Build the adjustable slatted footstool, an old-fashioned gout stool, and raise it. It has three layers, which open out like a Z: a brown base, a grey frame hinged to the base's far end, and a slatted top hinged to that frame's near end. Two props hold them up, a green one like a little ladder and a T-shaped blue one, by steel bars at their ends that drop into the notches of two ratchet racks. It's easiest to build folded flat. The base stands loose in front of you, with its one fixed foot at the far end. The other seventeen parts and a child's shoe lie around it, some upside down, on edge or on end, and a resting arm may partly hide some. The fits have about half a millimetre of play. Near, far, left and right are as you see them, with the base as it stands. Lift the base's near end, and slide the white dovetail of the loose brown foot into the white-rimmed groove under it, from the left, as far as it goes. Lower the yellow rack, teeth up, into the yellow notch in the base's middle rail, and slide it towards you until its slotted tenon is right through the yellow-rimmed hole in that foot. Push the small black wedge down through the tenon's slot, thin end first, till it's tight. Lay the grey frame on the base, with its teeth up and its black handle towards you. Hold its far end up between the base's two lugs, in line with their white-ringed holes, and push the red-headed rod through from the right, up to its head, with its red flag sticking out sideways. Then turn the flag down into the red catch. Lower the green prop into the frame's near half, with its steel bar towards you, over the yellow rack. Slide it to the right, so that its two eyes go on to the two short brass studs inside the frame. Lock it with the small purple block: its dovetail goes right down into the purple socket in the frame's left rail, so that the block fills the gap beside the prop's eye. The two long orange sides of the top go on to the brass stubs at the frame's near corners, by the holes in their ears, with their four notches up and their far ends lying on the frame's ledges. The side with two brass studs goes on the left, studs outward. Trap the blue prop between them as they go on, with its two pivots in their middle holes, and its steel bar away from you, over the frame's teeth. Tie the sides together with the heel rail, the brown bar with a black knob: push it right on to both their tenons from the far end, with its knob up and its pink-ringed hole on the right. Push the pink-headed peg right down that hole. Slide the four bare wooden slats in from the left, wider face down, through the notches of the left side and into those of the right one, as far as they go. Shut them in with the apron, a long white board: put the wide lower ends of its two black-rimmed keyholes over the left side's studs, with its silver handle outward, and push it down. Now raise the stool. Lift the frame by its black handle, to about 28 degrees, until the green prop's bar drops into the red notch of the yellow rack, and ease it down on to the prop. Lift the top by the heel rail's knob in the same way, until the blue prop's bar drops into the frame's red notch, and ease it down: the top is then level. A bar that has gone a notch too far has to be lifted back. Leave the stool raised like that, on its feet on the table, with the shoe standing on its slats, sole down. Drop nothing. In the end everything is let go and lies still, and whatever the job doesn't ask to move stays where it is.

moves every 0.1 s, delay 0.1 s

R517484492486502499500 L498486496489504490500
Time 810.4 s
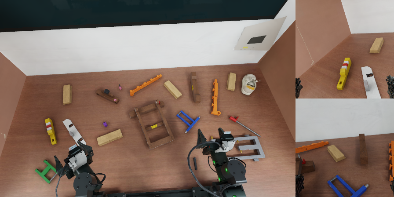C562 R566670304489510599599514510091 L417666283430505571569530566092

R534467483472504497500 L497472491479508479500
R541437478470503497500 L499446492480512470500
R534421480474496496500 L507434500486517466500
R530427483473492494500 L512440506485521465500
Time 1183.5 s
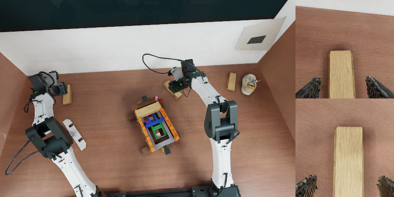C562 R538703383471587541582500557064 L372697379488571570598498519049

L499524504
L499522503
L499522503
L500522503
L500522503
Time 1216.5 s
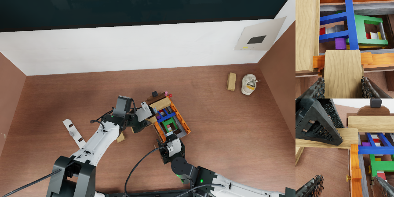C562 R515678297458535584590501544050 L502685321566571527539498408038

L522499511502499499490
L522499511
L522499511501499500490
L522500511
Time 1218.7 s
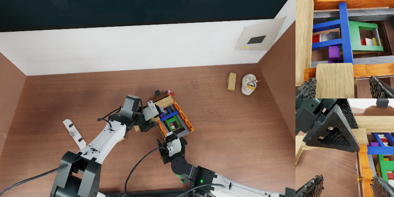C562 R515678297458535584590501544050 L509685322567569527539498408056

L488502503501493503500
L488502503501493503500
L490502503500494503500
L493502503500495502500
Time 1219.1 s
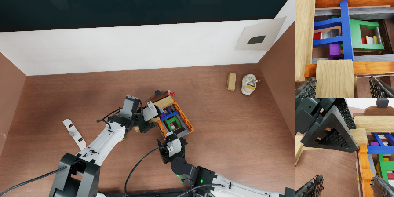C562 R515678297458535584590501544050 L508685321566570529541498409056

L495501504500497502500
L496501504
L497499504
L498499504
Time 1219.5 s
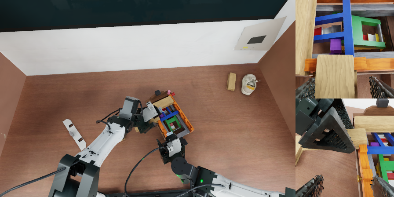C562 R515678297458535584590501544050 L507686321565571529543498410056

L499498504
L499498504
L499498503
L500498503
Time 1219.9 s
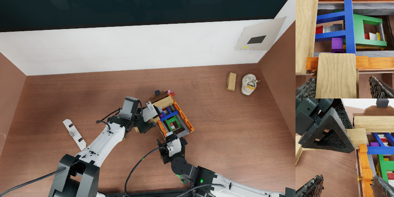C562 R515678297458535584590501544050 L507686321564571530544498410056

L501498502
L501498502
L501498502
L501498502
L501498502
L501498502
hold
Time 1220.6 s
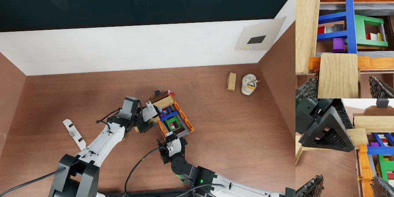C562 R515678297458535584590501544050 L507685322564571530544499410056

hold
hold
hold
R525493500494498496500 L500502500498500506535
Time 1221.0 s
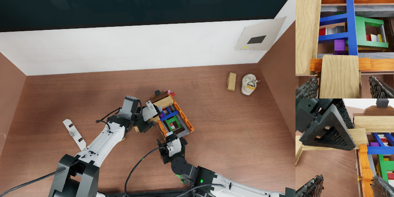C562 R515678297458535584590501544050 L507685322564571530544499410056

R550487501487496492500 L499502500495500511535
R561470504485494496500 L500502502495499515517
R553459504485489499500 L501506503495500517500
R522468499491485501500 L502509501494500518500
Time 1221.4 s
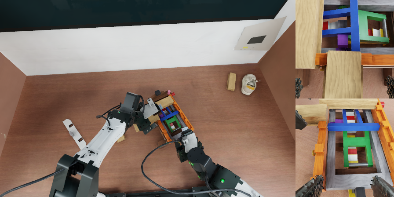C562 R541677299471557577593497537050 L505683322554580525546497411090

R494477496498482503500 L501510502494500519500
R481489493500484503500 L500509503495500518500
R489492496500491502500 L501509504496500516500
R494492499500495502500 L503509504498500511500
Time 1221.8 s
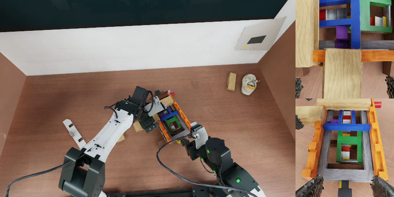C562 R541673298462558572588500547050 L505684322539590518546498411090

R496492500500497501500 L505509503499500507500
R497492501 L506509501499500505500
R499495501 L508509500498500503500
L509509500498500502500
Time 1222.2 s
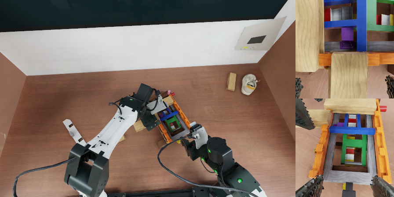C562 R540671297458557571587501550050 L506684324535592519545502411090

L509509499497500502500
L507509498497500502500
L506509497
L504509497
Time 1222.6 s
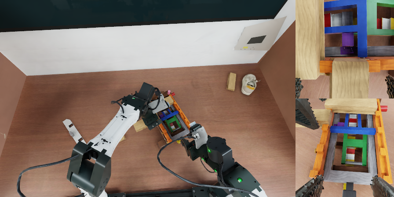C562 R540671297459558570586501550050 L507684325534592519545502411090

L504509496
L504509496
L504509496
L503508497
L502506497
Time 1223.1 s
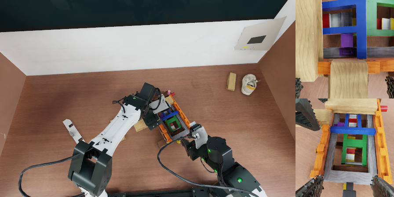C562 R540671297459558570586501550050 L508684325533592519545502411090

L501506497
L501506497
L501506497
L501505497
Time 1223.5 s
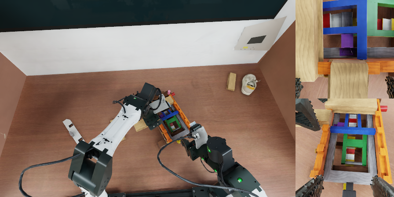C562 R540671297459558570586501550050 L508684325533592519546502411090

L500501498499500500500
L499497499
L497496499500500500500
L494495498
L490495496
L488496495
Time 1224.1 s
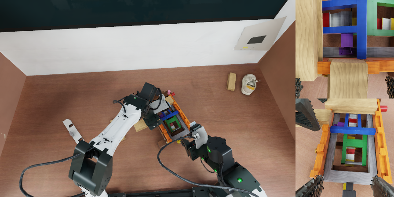C562 R540671297459558570586501550050 L508684325533593518546501411090

L488496494
L490498492
L492501493
L493500494
L494503493499501500500
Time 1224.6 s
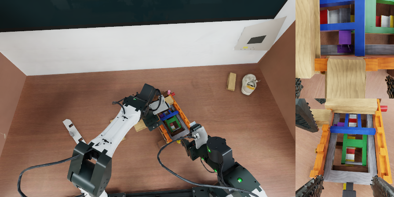C562 R540671297459558570586501550050 L507685324533593518546501411090

L495505493
L495505493
L494505493
L493505494
L493505494
L493505494
L493505494
L493505494
L493505494
L493505494
L490503493
L487500492
L488500491
L490500491
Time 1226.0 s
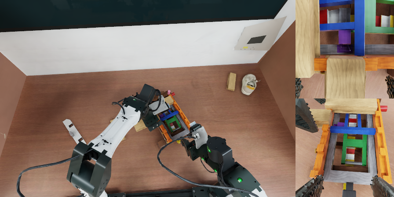C562 R540671297459558570586501550050 L507685323533593518546501411091

L493502493
L497498500
L498497500
L497497500
L497497501
L497497501
L497497501
L496497501
L497498500
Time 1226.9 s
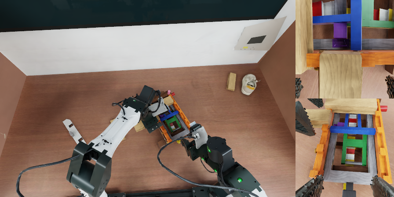C562 R540671297459558570586501550050 L506687322532593516546500411091

L497496500
L498495501
L498494501
L499494501
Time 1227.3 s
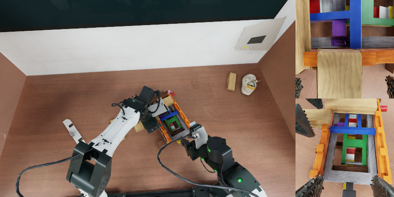C562 R540671297459558570586501550050 L506688321532593515545499411091

L500494501
L500494501
L500496500
hold
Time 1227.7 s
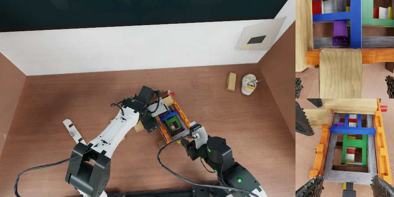C562 R540671297459558570586501550050 L506686322533593517545500411091

hold
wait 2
L503502501
L505503503500500499500
L505503503
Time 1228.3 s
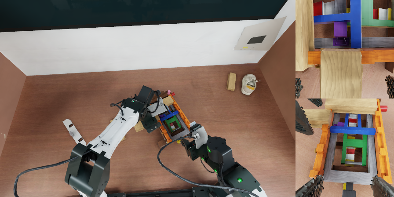C562 R540671297459558570586501550050 L506686322533593518545501411091

L507503502
L508504502500500499500
L510504503
L510504503
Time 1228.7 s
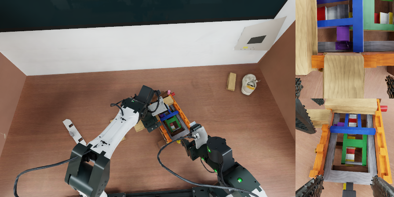C562 R540671297459558570586501550050 L507685323535592520545502411091

L507505502
L507505502
L507505502
L507505502
L507505502
L506505501
L504505500
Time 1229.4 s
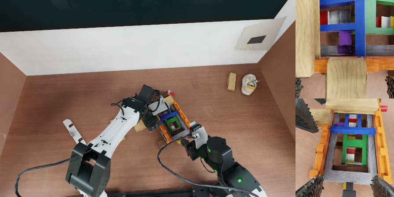C562 R540671297459558570586501550050 L508686324535592519545502411091

L502503499
hold
hold
hold
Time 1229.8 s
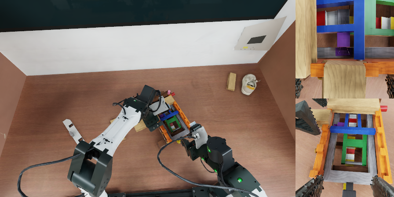C562 R540671297459558570586501550050 L508687324534592518546501411091

L500496500501501500461
L499494499501500500461
L499494499501500499482
L498496498
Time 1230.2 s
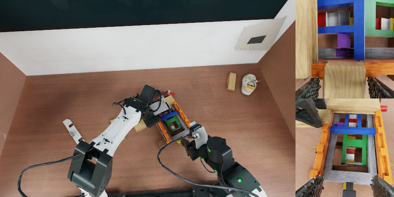C562 R540671297459558570586501550050 L508686324534592519546501411052

L498496498
L497496499
L497496499
L497496499
L497496499
L497496499
L498496498
L498497498
L498499498
L498501498
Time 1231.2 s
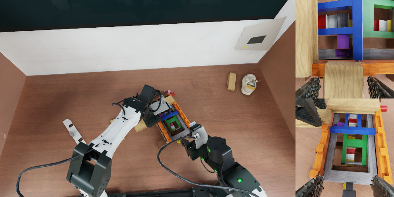C562 R540671297459558570586501550050 L509685324535591520546501411052

L499503499
L500502499
hold
hold
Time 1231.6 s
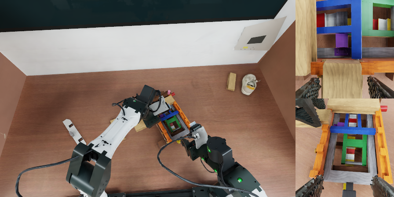C562 R540671297459558570586501550050 L508685323535592519546501411052

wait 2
L499501501500500501495
L498502502500500501495
L498502502
L499502502
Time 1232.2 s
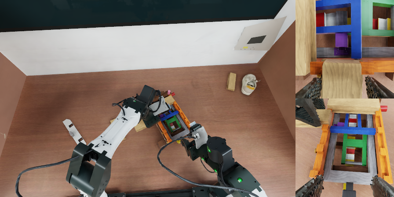C562 R540671297459558570586501550050 L508685323535592519546501411048

L499502501
L499502501
L499502501
L499502502
L499502501
L499502501
L499502501
L499502501
L499502501
L499502501
L499502501
L499502501
L500502501
L500502501
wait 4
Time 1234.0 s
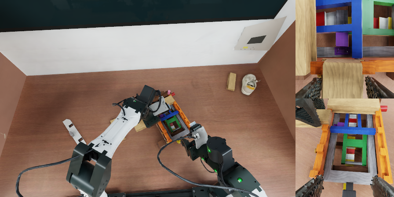C562 R540671297459558570586501550050 L508686323534592519545501411048

hold
hold
hold
L500499501500500500460
L500499501500500500460
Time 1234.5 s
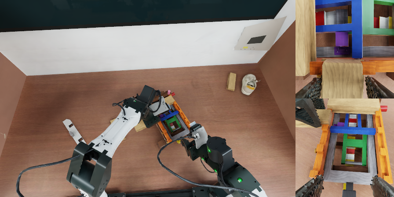C562 R540671297459558570586501550050 L508686324534592519546502411039

L501499500500500499462
L501499500500500499462
L501499499500500499462
hold
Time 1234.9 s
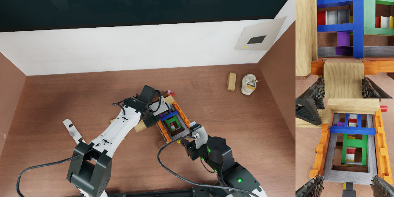C562 R540671297459558570586501550050 L508686324534592519546502411039

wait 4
L501499500498499503490
L502500500497498506490
L502499502498497505490
L500499503499497504490
L503499504500497502490
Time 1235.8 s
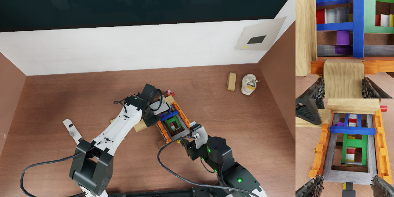C562 R540671297459558570586501550050 L508686323531594516546500411039

L506499505
L508499506
L510499507501498500490
L512499508
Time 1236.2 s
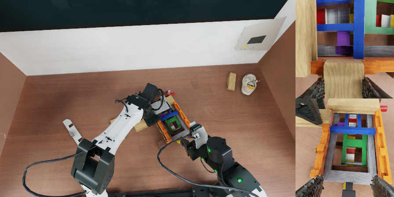C562 R540671297459558570586501550050 L508686324529594516546500411039

L513499508
L515499509
L500500500500500500490
L500500500
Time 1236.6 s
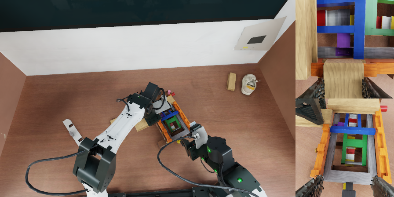C562 R540671297459558570586501550050 L509686324529595515547500412038

hold
L502500499
L504499500
L507498502
L508497504502500499490
L510496506
L512496507503500498490
L514495509503501498490
L516494509504501498490
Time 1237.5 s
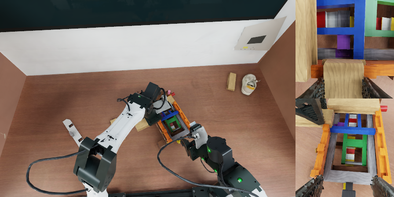C562 R540671297459558570586501550050 L510686324529595515547500412038

L517493510504500497490
L515493509504500497490
L512494508503499498490
L513494508
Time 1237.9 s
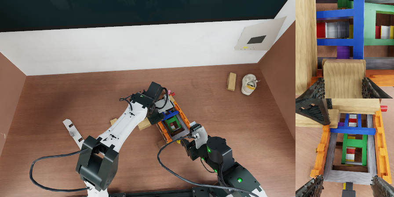C562 R540671297459558570586501550050 L512686326530594517546501411038

L515494509
L515494509
L515494509
L516494509
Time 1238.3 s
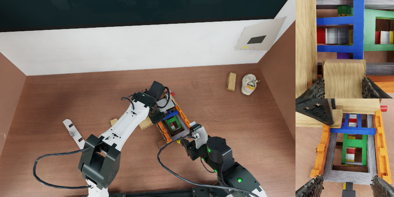C562 R540671297459558570586501550050 L515686327531594517546501411038

L514494508
L515495509
L513495508
L514495508502499500490
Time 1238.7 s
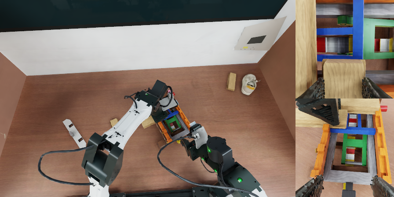C562 R540671297459558570586501550050 L517686328530594516546501411038

L516495509
L517495509
L514496508
L512496507
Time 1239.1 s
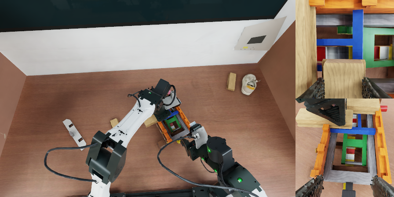C562 R540671297459558570586501550050 L520685330531594517546501411038

L513496507
L514496508
L514496507
L513496507
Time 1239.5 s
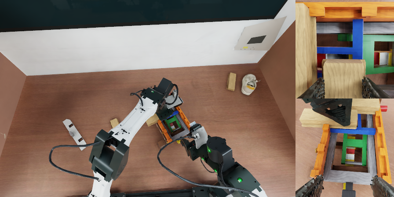C562 R540671297459558570586501550050 L523685331531594517546501411038

L513497507501499500490
L513497507
L511497506
L512498506
